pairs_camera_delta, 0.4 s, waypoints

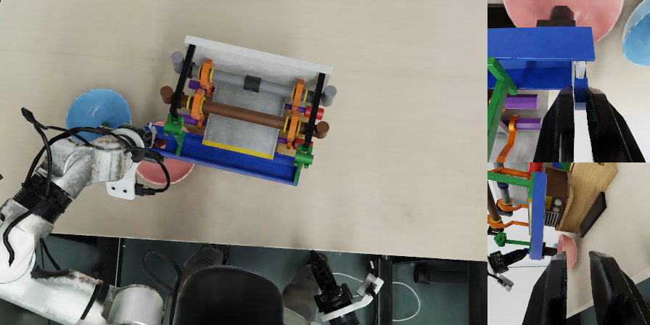R 127 170 823, -35 -87 36, 24 28 93, 17. L -177 -45 813, 13 -24 96, -97 -22 7, 10. Camera 940, 0 -26 -97

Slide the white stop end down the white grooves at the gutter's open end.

R: grip=+1 | L: position x=+0 y=+0 z=+1 rotation rx=+0.6 ry=-0.3 rz=+0.1 grip=+15
